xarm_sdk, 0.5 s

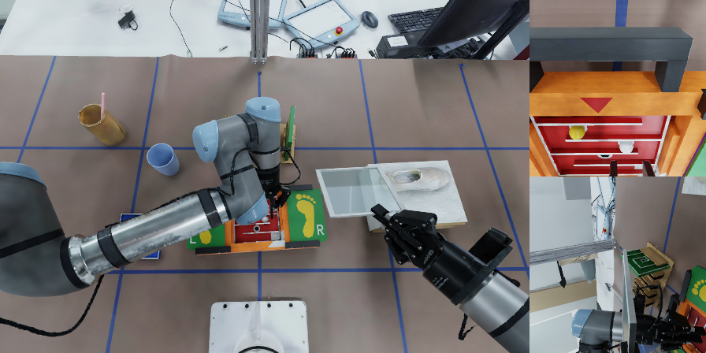R 298 -229 337, 75 53 -39, -45 -2 -89, 6. L 353 -24 84, -57 -3 -82, 5 -100 0, 28. Camera 191 -3 820, 35 -2 -94, -2 -100 2
right.set_servo_cartesian([297.5, -229.2, 336.6, -113.4, 13.0, -60.2])
right.set_gripper_position(57)
left.set_servo_cartesian([352.6, -23.6, 83.9, 179.9, 34.8, 2.6])
left.set_gripper_position(271)

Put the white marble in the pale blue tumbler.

right.set_servo_cartesian([297.5, -229.2, 336.7, -113.4, 13.0, -60.3])
right.set_gripper_position(1)
left.set_servo_cartesian([345.5, -22.5, 62.3, 180.2, 34.8, 2.9])
